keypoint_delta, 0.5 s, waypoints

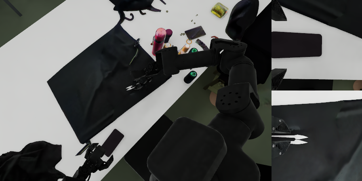R -7 930 284, -45 87 -21, -42 0 91, 19. L -175 918 -106, 26 90 35, 80 0 -59, 100. Camera 994, 0 97 26, 100 0 0

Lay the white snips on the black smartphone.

R437498364507500500517501463 L415444399494502498502502494
